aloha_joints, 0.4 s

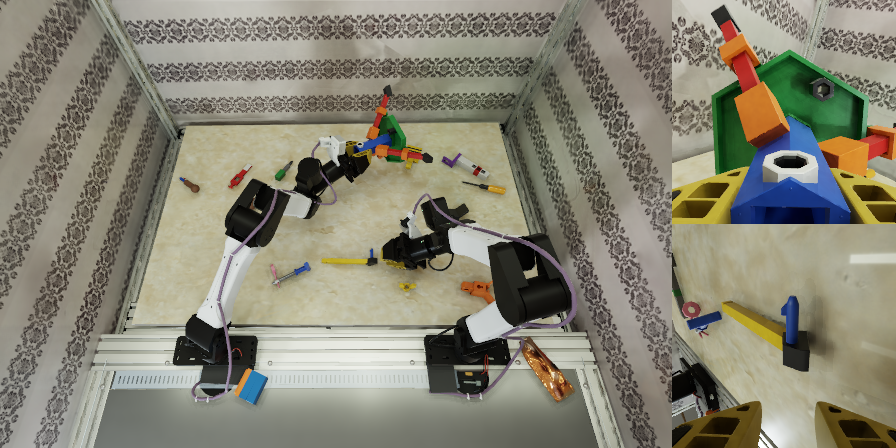R joints 14 87 36 -22 -45 26, 222 -127 58, 2 74 -67, -6 -67 -74, 28. L joints -26 146 89 71 28 -22, 519 -70 150, 53 -83 19, -84 -47 26, 38. Camera -173 -11 966, 49 2 -87, 0 -100 -2
[-0.460, 2.552, 1.550, 1.231, 0.486, -0.377, 0.41, 0.248, 1.515, 0.623, -0.380, -0.791, 0.452, 0.30]

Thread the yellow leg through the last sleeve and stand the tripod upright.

[-0.460, 2.552, 1.550, 1.231, 0.486, -0.377, 0.00, 0.276, 1.562, 0.620, -0.279, -0.752, 0.488, 0.29]
